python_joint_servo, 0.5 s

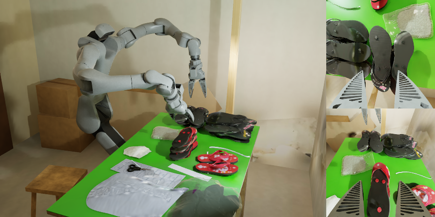R joints -8 -68 -63 -102 36 -25 67, 515 -124 216, 6 67 -74, 100 -5 3, 95. L joints -56 69 132 -119 -20 46 -65, 484 318 206, 11 1 -99, -99 -4 -11, 88. Camera 965 -1667 859, -32 88 -34, 94 34 0
right.servo_j([-0.137, -1.191, -1.102, -1.776, 0.633, -0.437, 1.166])
right.gripper.move(0.095)
left.servo_j([-0.978, 1.199, 2.307, -2.076, -0.356, 0.797, -1.133])
left.gripper.move(0.088)

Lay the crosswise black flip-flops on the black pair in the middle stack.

finish()
